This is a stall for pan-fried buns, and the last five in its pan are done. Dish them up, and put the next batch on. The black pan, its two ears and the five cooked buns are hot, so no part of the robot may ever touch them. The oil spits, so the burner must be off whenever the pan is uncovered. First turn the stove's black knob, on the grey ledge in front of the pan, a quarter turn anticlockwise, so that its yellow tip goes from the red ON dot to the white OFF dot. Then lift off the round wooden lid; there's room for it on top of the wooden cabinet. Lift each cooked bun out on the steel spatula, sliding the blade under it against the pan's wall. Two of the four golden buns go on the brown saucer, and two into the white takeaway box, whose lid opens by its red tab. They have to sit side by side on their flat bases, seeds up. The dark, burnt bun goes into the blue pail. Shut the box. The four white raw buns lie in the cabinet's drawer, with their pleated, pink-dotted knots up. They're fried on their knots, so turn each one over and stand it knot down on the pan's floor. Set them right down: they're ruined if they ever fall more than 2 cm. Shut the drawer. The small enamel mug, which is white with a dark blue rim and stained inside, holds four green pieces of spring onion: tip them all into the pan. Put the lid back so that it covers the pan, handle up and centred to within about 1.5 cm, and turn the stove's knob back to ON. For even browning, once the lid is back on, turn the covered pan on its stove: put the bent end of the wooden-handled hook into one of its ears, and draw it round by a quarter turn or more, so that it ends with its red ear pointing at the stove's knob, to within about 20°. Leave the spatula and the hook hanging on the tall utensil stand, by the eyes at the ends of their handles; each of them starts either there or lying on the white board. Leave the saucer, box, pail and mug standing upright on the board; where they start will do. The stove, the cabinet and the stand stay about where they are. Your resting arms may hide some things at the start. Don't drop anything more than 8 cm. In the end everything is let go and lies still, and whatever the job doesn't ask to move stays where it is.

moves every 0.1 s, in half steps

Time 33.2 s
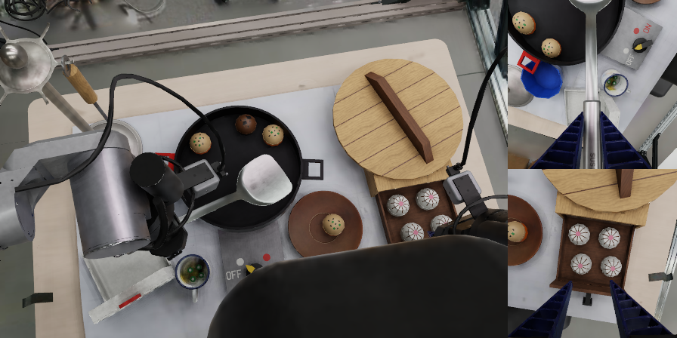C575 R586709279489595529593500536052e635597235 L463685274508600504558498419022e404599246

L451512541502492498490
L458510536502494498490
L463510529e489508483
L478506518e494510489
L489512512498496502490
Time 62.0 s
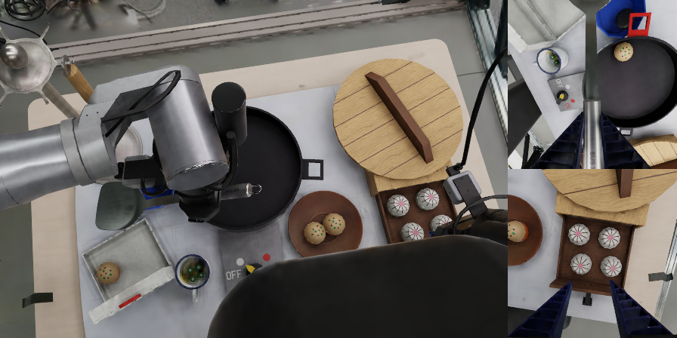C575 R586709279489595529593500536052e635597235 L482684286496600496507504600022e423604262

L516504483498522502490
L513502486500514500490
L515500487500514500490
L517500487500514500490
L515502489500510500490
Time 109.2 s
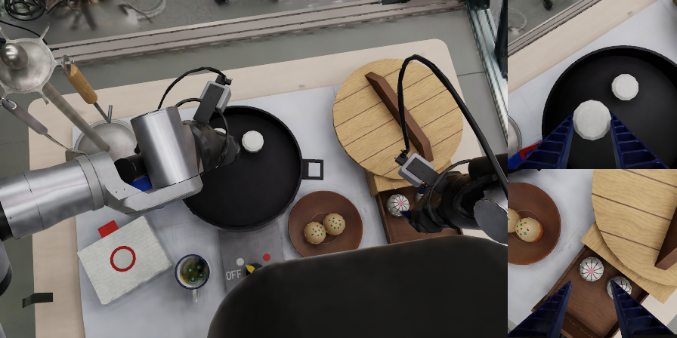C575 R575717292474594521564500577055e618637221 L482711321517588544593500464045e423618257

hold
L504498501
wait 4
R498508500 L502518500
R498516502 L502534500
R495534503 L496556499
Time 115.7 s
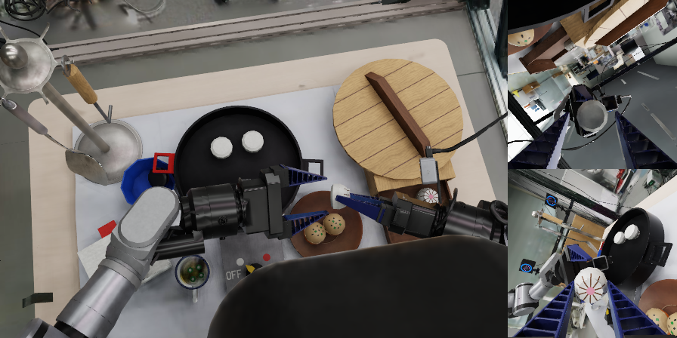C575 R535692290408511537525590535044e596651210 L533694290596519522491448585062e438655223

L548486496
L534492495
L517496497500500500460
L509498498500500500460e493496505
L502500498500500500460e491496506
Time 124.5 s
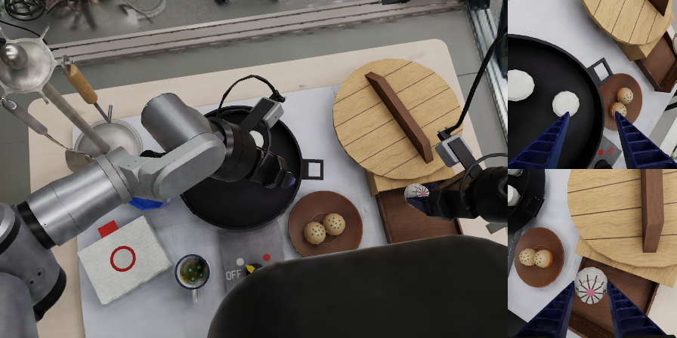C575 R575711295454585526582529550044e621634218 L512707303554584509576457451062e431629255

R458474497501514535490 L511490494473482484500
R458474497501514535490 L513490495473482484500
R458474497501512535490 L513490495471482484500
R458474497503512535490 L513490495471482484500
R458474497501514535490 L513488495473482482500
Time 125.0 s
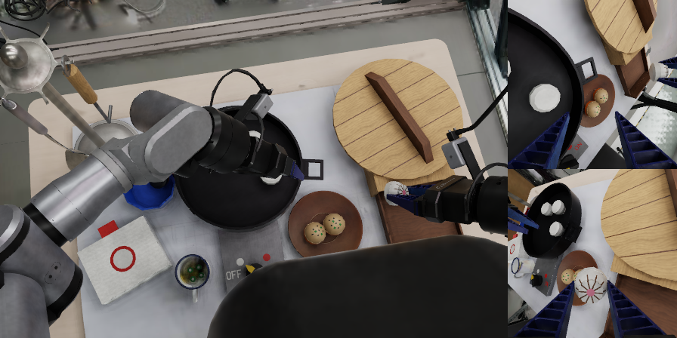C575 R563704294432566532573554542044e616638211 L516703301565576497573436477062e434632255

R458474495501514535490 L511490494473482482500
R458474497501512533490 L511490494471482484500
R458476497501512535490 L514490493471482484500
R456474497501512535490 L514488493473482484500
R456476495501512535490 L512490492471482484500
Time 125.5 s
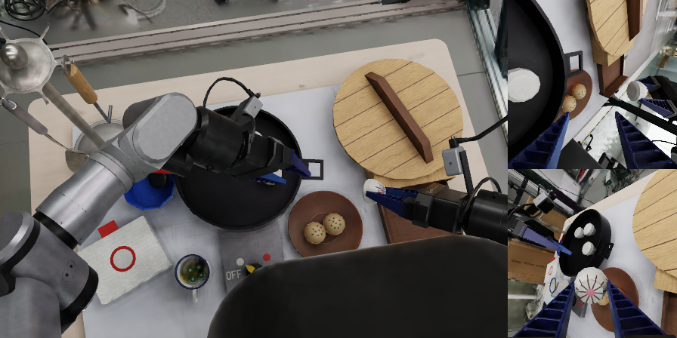C575 R550697293419542541556574537044e607643206 L520700299577563491564423506062e437635253

R456474495501512535490 L513488495471482482500
R458474495499514535490 L513490495471482482500
R456474495501512535490 L512490492471482484500
R458476495501510535490 L512490492473482484500
R474488497499508522490 L507494495484490491500
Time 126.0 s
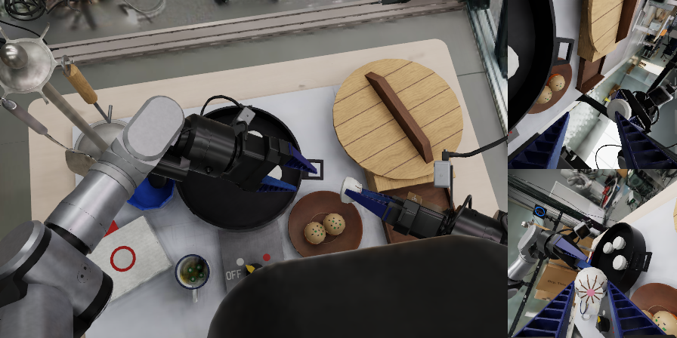C575 R539690292414516549535587533044e596649201 L523697297587549490549420533062e440638251

R482492498499506514490 L509494496482490490500
R482488498501506515490 L513488495477484485500
R488494498500502510490 L514488493471482482500
Re510496502 L514488493471482482500
Re516494501 L514488493473482482500
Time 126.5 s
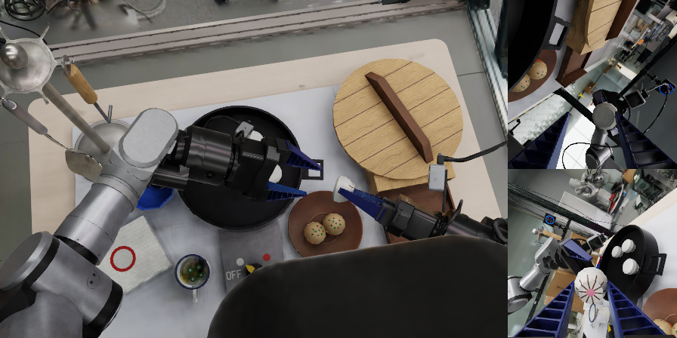C575 R536688292415509551529590533044e594650201 L526694296594534493532424556062e442642249

L512492492475484485500
L509494496482490490500e497506493
L509492498486492491500e495502495
L505498495485490493500
L506496493482488490500
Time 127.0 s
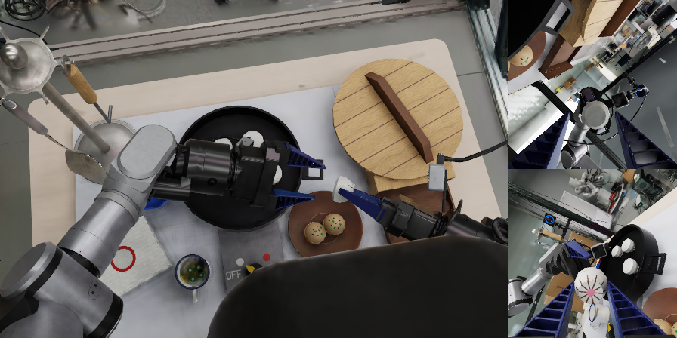C575 R536689292415509551529590532044e594650201 L529692295597524498518432571062e442644246

L504496493487494491500
L504494499491494494500
L507494497489494494500
L505494497493496494500
hold
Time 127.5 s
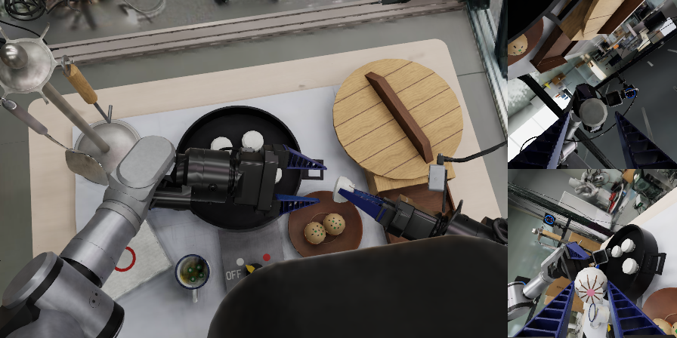C575 R536689292415509551529590532044e594650201 L529692294598520501512437577062e442646243

hold
hold
L511496496
L520496494
L540492486
L553490480
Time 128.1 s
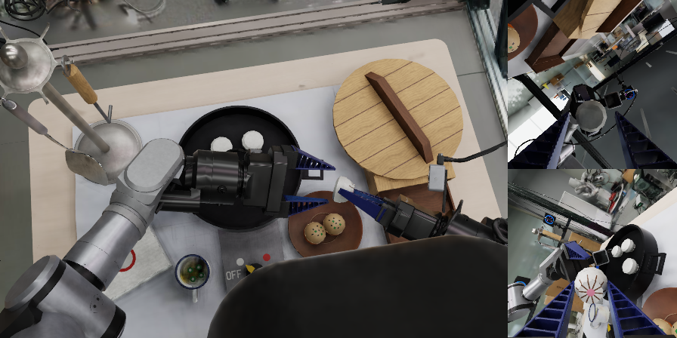C575 R536689292415509551529590532044e594650201 L535690293598519502511438577062e442647242

L547490481
L531494486
L514498493500500500460
L505498495500502500460
L500500498500502500460
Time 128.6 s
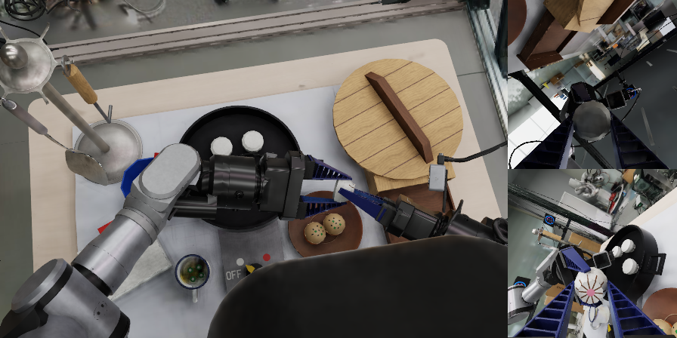C575 R536688292415509552529590532044e594650201 L540689291598519501511437577045e443648241

L500500498500500500460
L500500498500500500460
L500500498500500500460
hold
hold
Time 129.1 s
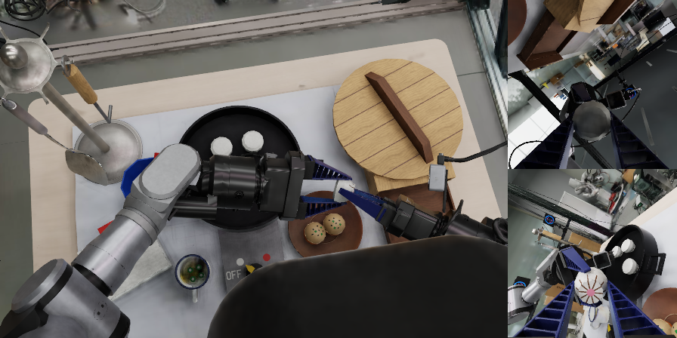C575 R536689292415509552529590532044e594650201 L540689291598519502511437577045e443648241

R500500500500500500514
R500500500500500500513
R500500500500500500511
hold
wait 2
R524494493 L491502502
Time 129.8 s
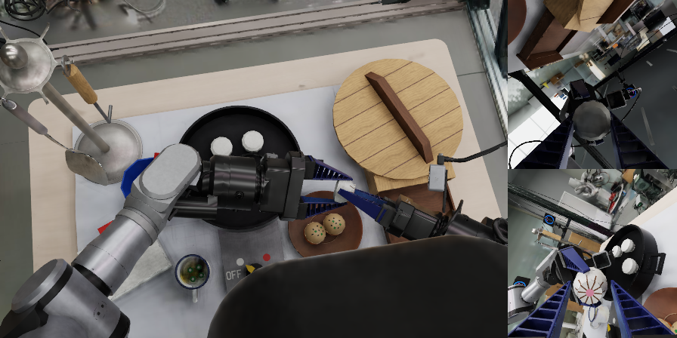C575 R537688292415509551529590532055e595649200 L540689291598519501511437577045e443648241

R548488485 L483504505
R566502477498502487485 L469508512505502505490
R565514472497502477485 L462508515511506508490e483480523
R557522471495502466491 L464510515520510514490e482472529
R548526473495500462500 L469516510525516519490
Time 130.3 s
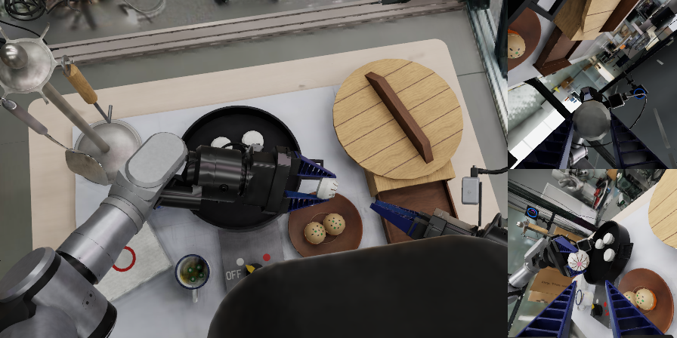C575 R552691286418526552545584529041e602642194 L533692293596526498520431570045e440644245

R544526472495500462500 L473514511529518520490
R546528473494500462500 L473512511529516520490
R544528472494500462500 L471514510529516520490
R544526472495500462500 L474510509529516520490
R543526472495500462500 L473510511527516520490
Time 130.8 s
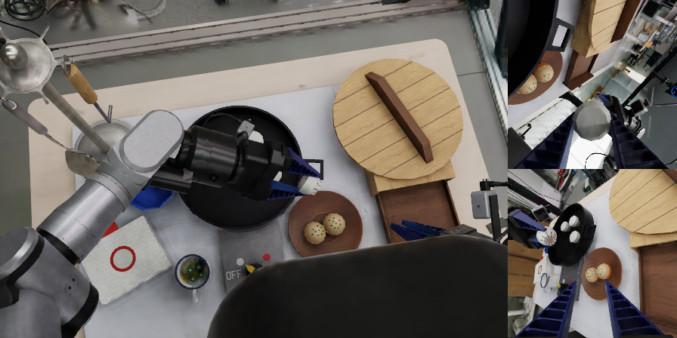C575 R564700279433555550572565524041e608632186 L525696295589545493543423547045e436638250

R543526472495500462500 L474510509527518520490
R541526472495500462500 L476510509529518520490
R541526472495500462500 L475510511529516520490
R541526472495500464500 L474510509529516520490
R541526472495500464500 L474510509529518520490
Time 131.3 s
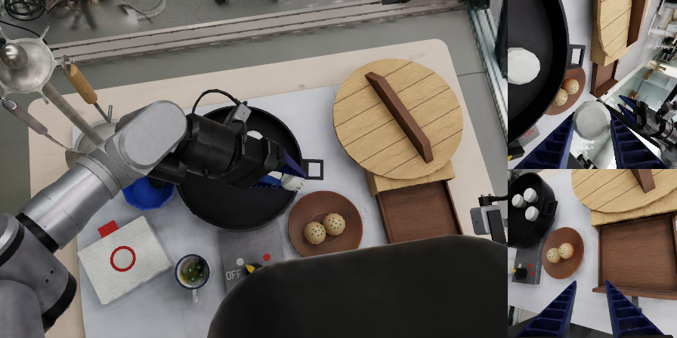C575 R577708271457577547590537521041e609625181 L518699298578563494563424519045e431632253

R541526472495500464500 L476510509527518520490
R536526473493500464500 L475510511527518520490
R536526473493500464500 L473512511529518520490
R536524475495500464500 L473510511529518518490
R529520477495500473500 L476510509527516518490
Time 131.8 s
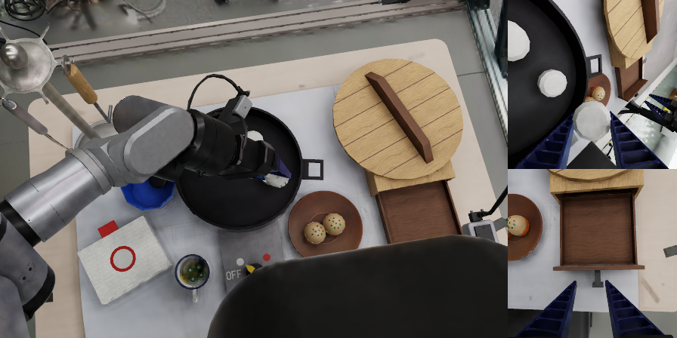C575 R588715264486590542598506520041e602627176 L511703301564576500576436491045e427627255

R518516483498500481500 L474510509529516520490
R507508493500500492500 L476510507529518520490
R496502497 L476510507527518520490
L476510509527518520490
L474510509527518520490
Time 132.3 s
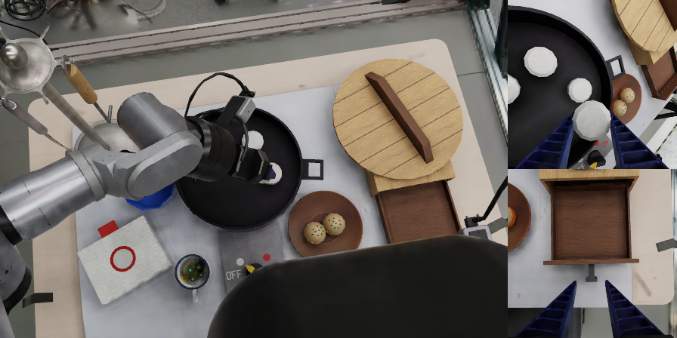C575 R590717263492591541598500520041e599628175 L503706303550586512583457465045e424622255

L476510509527516520490
L476510509527516520490
L476510507527518520490
L476510507525516517490
L487506503516510511490
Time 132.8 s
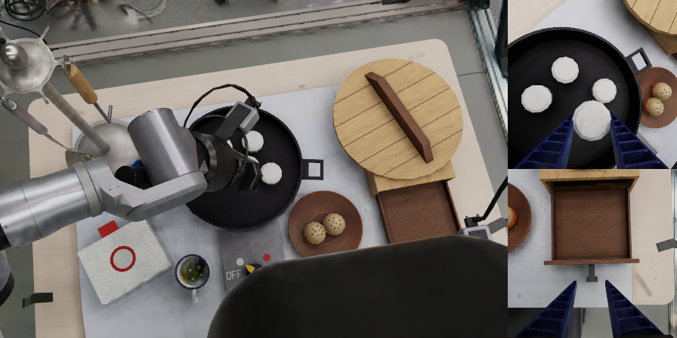C575 R590717263491591541598500520041e599628175 L497709306538589526582481446045e421620255

L489504502513508509490
L489506504513510509490
L487508502511508508490
L489506502511506508490
L492504500509504506490
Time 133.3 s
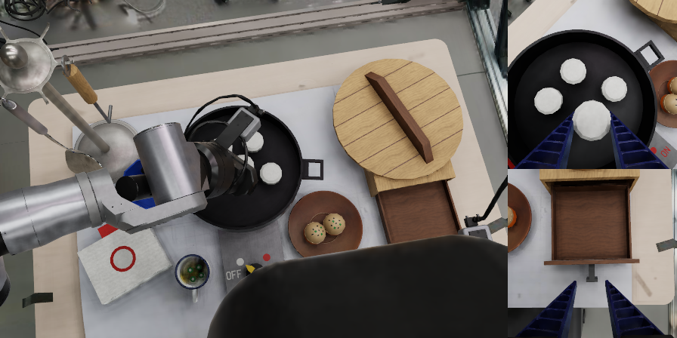C575 R590717263491591541598500520041e599628175 L494710307533588534579493440045e421621254

L492504500507506506490
L489504502509506508490
L491504504509504508490
L496502499
hold
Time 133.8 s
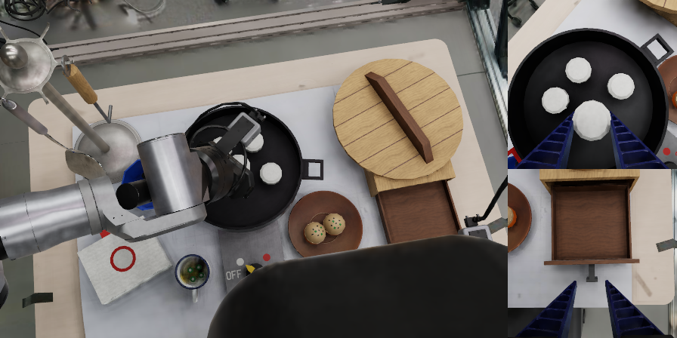C575 R590717263491591541598500520041e599628175 L492711307530588537578500437045e420622253

hold
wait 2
R500522502 L500518500
R499544504 L500536500
R496556522 L500556498
R492554541 L500564500
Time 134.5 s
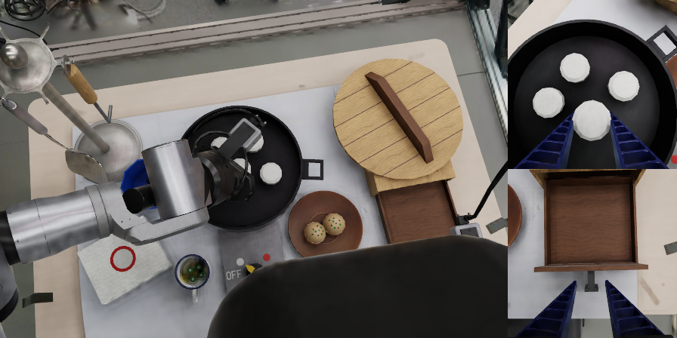C575 R589725266491591542598500520041e598633179 L493718307530588538577500437045e422625252

R491532533 L498542500
R490512539 L496522499
R488502559 L499512504
R487498565 L502512500
R489498563 L500506500500502500514
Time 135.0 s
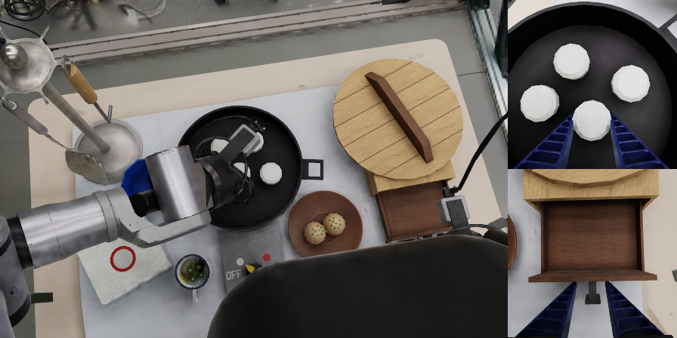C575 R586727278491591541598501520041e598642190 L492723307530588537577500437045e424628252

R488500567 L502502500500502500512
R489500563 L500502502500500500510
R489500563 Le499506494
R488500567e505524566
R491498553e506516550
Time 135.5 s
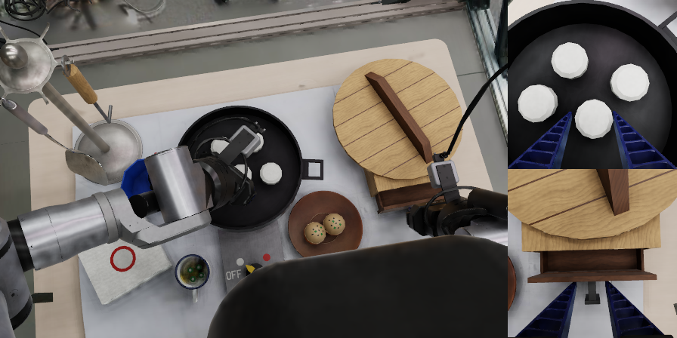C575 R583727293491591541598501519041e598649204 L492724307530588537577500436055e423629251

R494500538 L498476500
R493504533 L495454495
R493500535 L490436488503502495525
R494500527 L486434481506506489525
R499500514 L489456483504504491514
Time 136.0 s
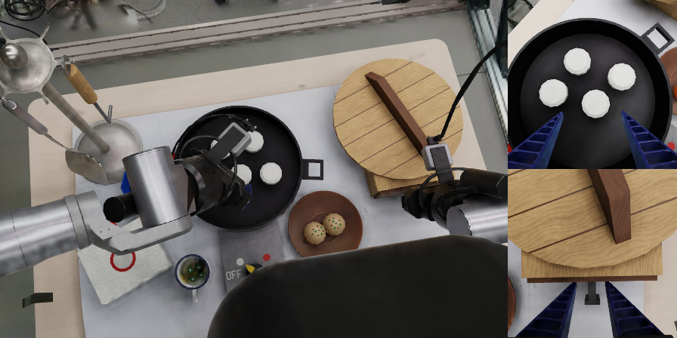C575 R582728300491591541598501520041e598651210 L489712304534586539576499435079e415623247

R502484502 L485478474509508484500e451496449
R503468496 L475486462515514475500e435498421
R505446487 L459498453513512474500
R506436479 L469492461513512474500
R506442483 L475494470510510482500
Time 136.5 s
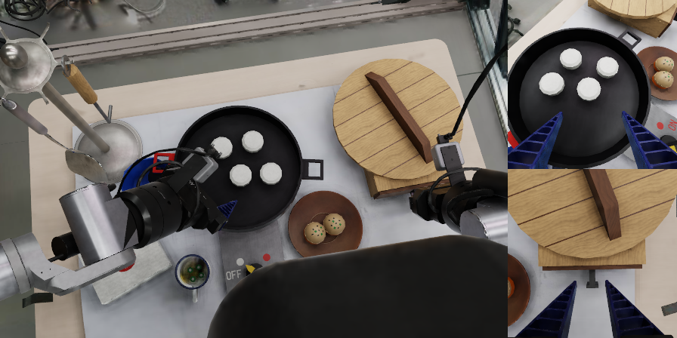C575 R583717297491591541598501520041e601649209 L484708296555571543567493427079e402620233

R497454514500492498509 L468498465510510480500
R491460543500486498509 L463494460515514475500
R488468569502484500506 L454502456513508478500
R487486571500486500500 L464502464512504482500
R489492571500486498500 L472500468511502484500
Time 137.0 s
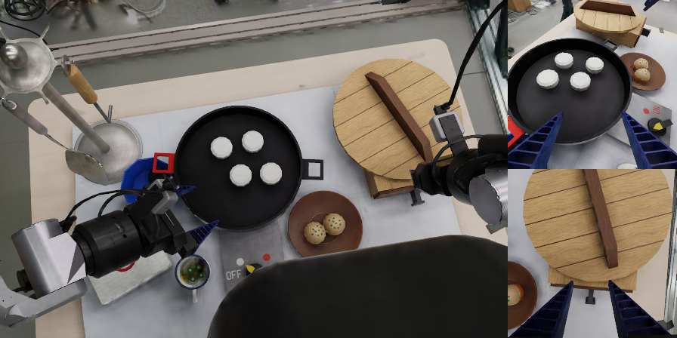C575 R580709309487591540595500531049e604649222 L477706287572552546559489420079e397616225

R486492571500486500500 L468504467511496486500
R486492571500486500500 L468506467511492486500
R486492571500486500500 L470506467511490486500e497516463
R486494569498486500500 L472506470511486488500e500518461
R486492571498486500500 L475508464508482489500
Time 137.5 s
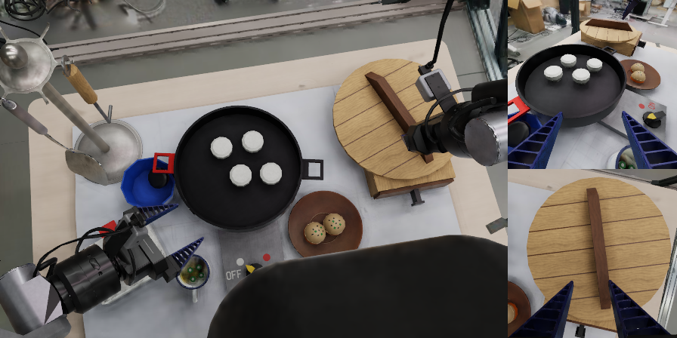C575 R576707327481591538590500543049e603647240 L470707279573538557564490424079e397620215

R486492571500486500500 L477508463509480487500
R488494561500488500500 L480510459510476492500
R489496553500490498500 L482514449507470495500
R494498529 L494516442502466498500
R498500510 L502516441500466502500
